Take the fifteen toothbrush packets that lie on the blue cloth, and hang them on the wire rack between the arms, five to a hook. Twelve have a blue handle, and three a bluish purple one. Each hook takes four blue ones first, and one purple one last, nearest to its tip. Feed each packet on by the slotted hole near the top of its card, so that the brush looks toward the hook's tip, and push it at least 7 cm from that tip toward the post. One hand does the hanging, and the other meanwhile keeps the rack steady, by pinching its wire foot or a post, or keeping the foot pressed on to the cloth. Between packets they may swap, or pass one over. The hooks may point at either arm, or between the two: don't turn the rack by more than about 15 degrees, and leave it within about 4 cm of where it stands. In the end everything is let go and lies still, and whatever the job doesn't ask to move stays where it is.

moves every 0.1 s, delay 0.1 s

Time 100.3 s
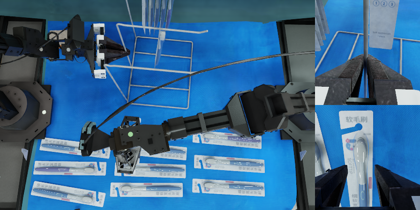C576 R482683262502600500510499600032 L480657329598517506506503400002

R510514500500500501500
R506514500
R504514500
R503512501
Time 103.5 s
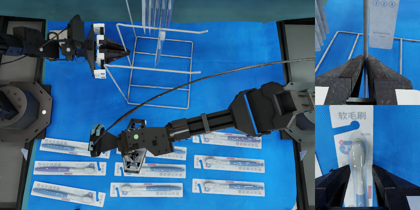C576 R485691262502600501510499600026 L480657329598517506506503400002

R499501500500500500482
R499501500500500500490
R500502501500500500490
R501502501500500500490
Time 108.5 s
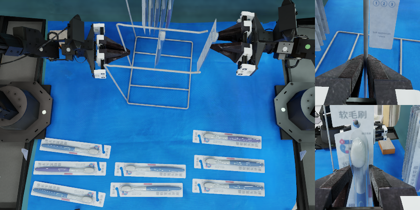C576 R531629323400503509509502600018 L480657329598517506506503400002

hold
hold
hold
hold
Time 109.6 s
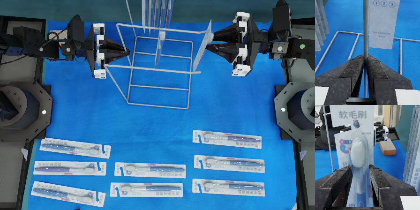C576 R528630323400502509509502600018 L480657329598517506506503400002

R494501501
R497501501
hold
hold
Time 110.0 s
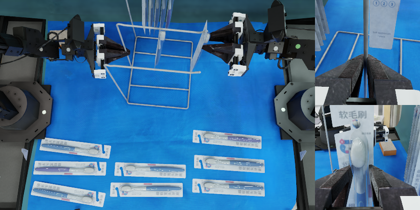C576 R526631323400502509509502600018 L480657329598517506506503400002

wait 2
R499502500
R498504500
R497504500
R496505500
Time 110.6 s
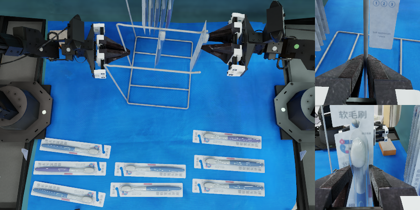C576 R526632323400502509509502600018 L480657329598517506506503400002

R495506500
R494506500
R492505500
R489503500
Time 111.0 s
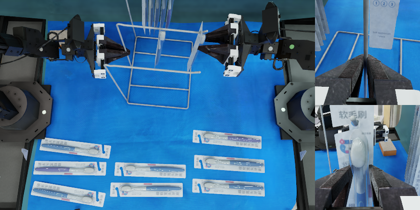C576 R523633324400502509509502600018 L480657329598517506506503400002

R480501502
R472501503
R466501503
R463501504
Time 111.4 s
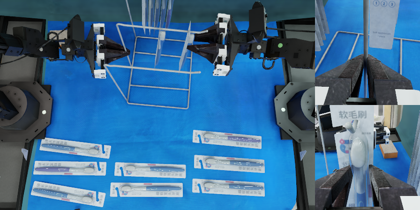C576 R514634325400502509509502600018 L480657329598517506506503400002

R469501503
R475500502
R487500501
R495500500
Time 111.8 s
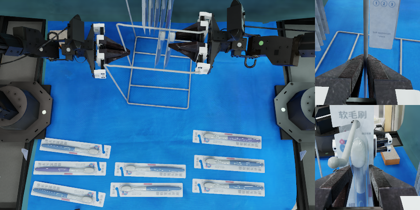C576 R505634325400502509509502600018 L480657329598517506506503400002

hold
hold
hold
R501500500500500500516
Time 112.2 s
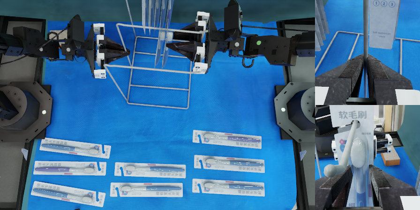C576 R505634326400502509509502600018 L480657329598517506506503400002

R501500500500500500516
R509500499500500500511
R516501498
R536507494500500497500
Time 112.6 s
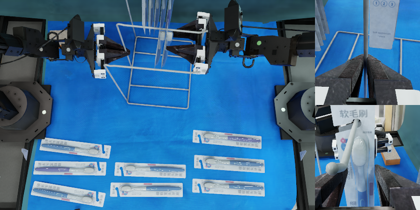C576 R506634325400503508508502600032 L480657329598517506506503400002

R552511491500500495500
R534517476499499486500
R509521463499499477500
R490520448498498472500
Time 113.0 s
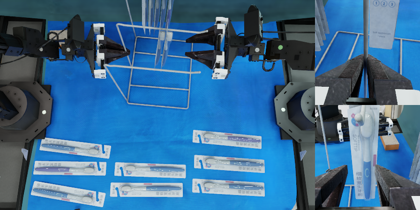C576 R517639319402518509509500600032 L480657329598517506506503400002

R482513444499498473500
R479505445499499474500
R478502446499501474500
R474511445499501472500
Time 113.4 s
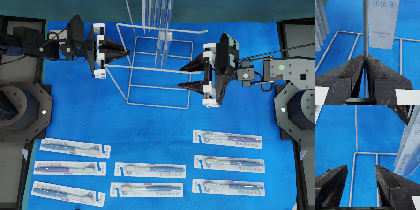C576 R510643298413549507507498600032 L480657329598517506506503400002

R470521443498501470500
R466524442498501470500
R465524442499501470500
R463522443499501472500
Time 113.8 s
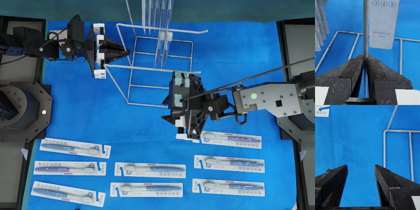C576 R499651278438578506507497600032 L480657329598517506506503400002

R462521445498502473500
R466524446498501475500
R470525449497500476500
R479532452497498478500
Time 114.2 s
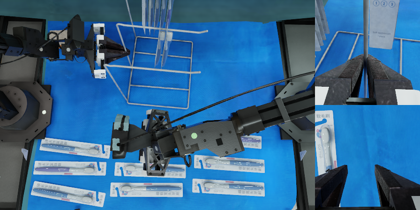C576 R487662258467594505507497600032 L480657329598517506506503400002

R485537455496498480500
R490538470497498487500
R492535484498498493500
R493522494
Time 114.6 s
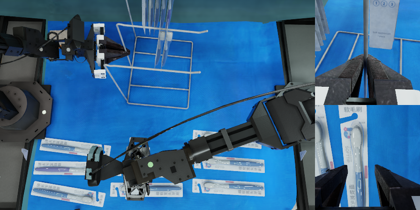C576 R483678246487599502504499600032 L480657329598517506506503400002

R494512499
R495500501
R496493502500500503500
R497491502
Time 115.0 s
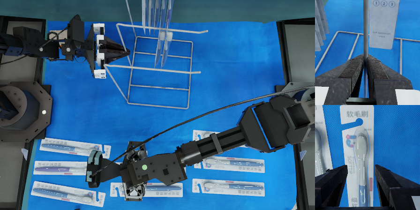C576 R482683245488599501504499600032 L480657329598517506506503400002

R497491502
R498491503
R499491502
R499491502
R499492502
R499492501
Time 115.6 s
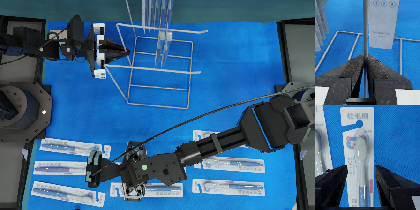C576 R482683245487599501504499600032 L480657329598517506506503400002

R499494502
R499495501
R500498500
hold
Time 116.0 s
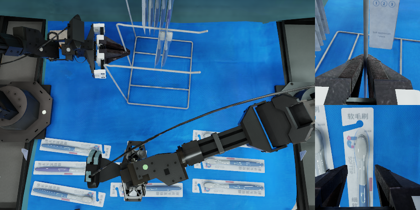C576 R482682246486599501504499600032 L480657329598517506506503400002

hold
R504507501
R509515501500500501500
R506517501
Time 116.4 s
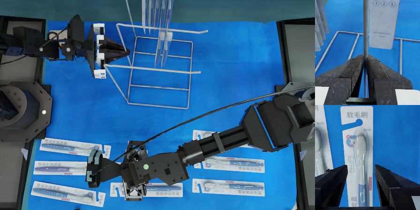C576 R483684246486599501504499600032 L480657329598517506506503400002

R502517500
R500513499
R500513500
R500513500
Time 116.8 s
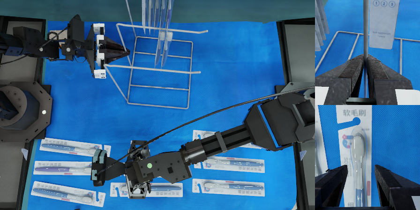C576 R483686246484599501503500600032 L480657329598517506506503400002

R500513500
R500511500
R501512500
R501512500
R501512500
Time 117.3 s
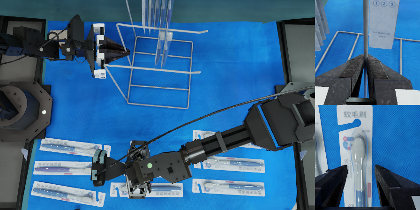C576 R483687246484599501503500600032 L480657329598517506506503400002

R501510500
R501506500
R500503500
hold
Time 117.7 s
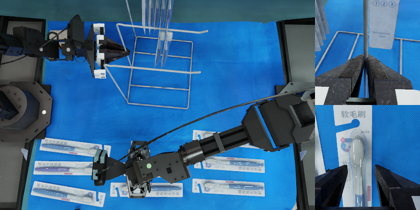C576 R483689246485599501504500600032 L480657329598517506506503400002

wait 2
R500501499
R500502498500500499500
R500504498500500499493
R500503498500500499493
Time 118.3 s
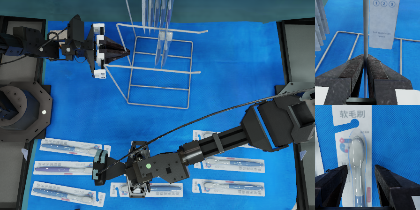C576 R484691246487599501504499600030 L480657329598517506506503400002

R499501498500500500495
R499502498
R499502499
R499502499
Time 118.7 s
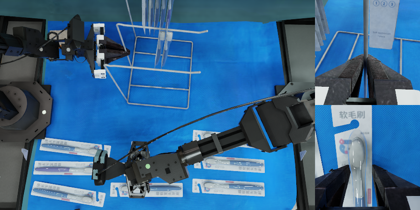C576 R483691246486599501504499600026 L480657329598517506506503400002

R499501499
hold
R500502499500499500482
R500500499500499500482
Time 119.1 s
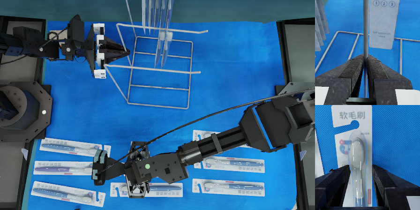C576 R483691246486599501504499600019 L480657329598517506506503400002

R500501500500500500490
R500501500500500500490
R500501500500500500490
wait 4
R502492500
R503485499
R505464507501500503490
R507443513501501508490
